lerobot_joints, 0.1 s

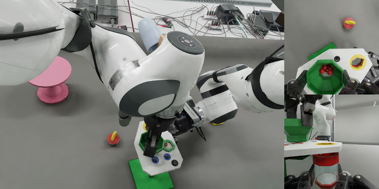R joints 77 51 -36 -125 128 72 -155, 264 40 113, -36 93 3, 93 36 0, 40. L joints -20 0 -47 -131 0 131 -138, 191 48 205, 0 1 -100, 94 -33 -1, 68. Camera -116 197 787, 63 -19 -75, -13 -98 14
{"right_j1.pos": 76.6, "right_j2.pos": 50.6, "right_j3.pos": -35.7, "right_j4.pos": -124.9, "right_j5.pos": 127.7, "right_j6.pos": 72.4, "right_j7.pos": -154.6, "right_grip.pos": 47, "left_j1.pos": -19.8, "left_j2.pos": 0.4, "left_j3.pos": -47.1, "left_j4.pos": -131.0, "left_j5.pos": -0.3, "left_j6.pos": 130.9, "left_j7.pos": -137.6, "left_grip.pos": 80}

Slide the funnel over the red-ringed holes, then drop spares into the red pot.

{"right_j1.pos": 76.6, "right_j2.pos": 50.6, "right_j3.pos": -35.7, "right_j4.pos": -124.9, "right_j5.pos": 127.7, "right_j6.pos": 72.4, "right_j7.pos": -154.6, "right_grip.pos": 1, "left_j1.pos": -19.8, "left_j2.pos": 1.0, "left_j3.pos": -47.1, "left_j4.pos": -130.5, "left_j5.pos": 0.3, "left_j6.pos": 130.8, "left_j7.pos": -137.9, "left_grip.pos": 33}
